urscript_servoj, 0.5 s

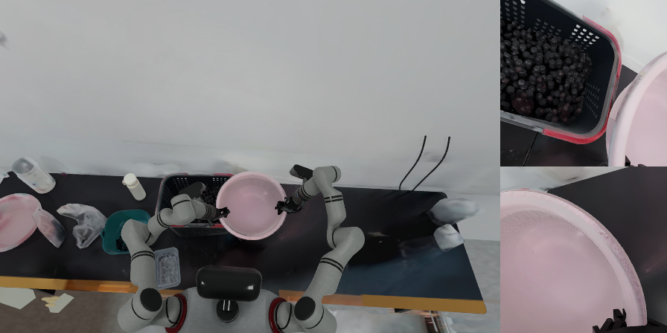R joints 69 74 -95 -47 -96 -108 205, 408 -177 299, -2 39 -92, -6 -92 -38, 5. L joints -65 -89 92 103 115 108 -269, 378 58 306, 31 -31 -90, 31 -86 41, 5. Camera -106 -46 1434, 54 0 -84, 4 -100 2
servoj([1.2128, 1.2963, -1.6518, -0.8160, -1.6782, -1.8889, 3.5832]) # right
rq_move(236) # right
servoj([-1.1297, -1.5619, 1.5973, 1.7972, 2.0050, 1.8864, -4.7028]) # left
rq_move(235) # left

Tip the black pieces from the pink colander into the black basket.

servoj([1.1392, 1.2669, -1.6334, -0.8626, -1.6472, -1.9345, 3.6320]) # right
rq_move(255) # right
servoj([-1.1686, -1.6014, 1.6234, 1.7243, 1.9857, 1.8741, -4.6743]) # left
rq_move(255) # left
